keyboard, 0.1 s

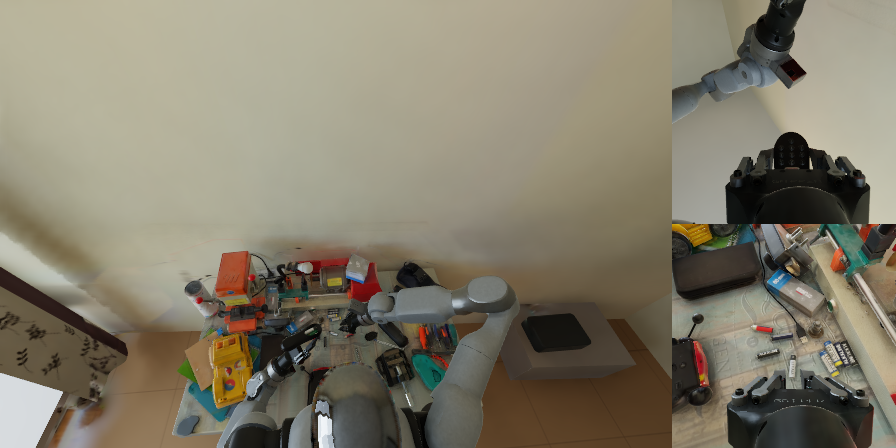R 1 1173 465, -49 86 13, 25 0 97, 18. L -92 951 359, 64 -66 39, -52 0 85, 45. Camera 1286, -1 75 67, 100 1 0

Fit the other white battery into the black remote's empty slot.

R> a2 f19 s2 e1 L> x45
